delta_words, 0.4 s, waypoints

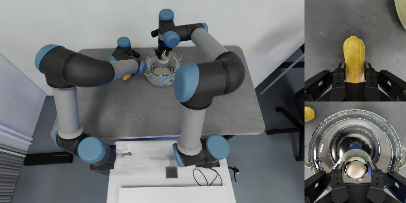R 67 803 777, 0 100 0, 85 0 53, 43. L -172 963 768, 0 100 1, 78 0 -62, 31. Camera 998, -1 88 48, 100 1 0

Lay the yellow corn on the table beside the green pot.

R left 2 down 1 near 1 tipaway 0 close 40 L left 1 down 2 near 1 tipaway 0 close 31
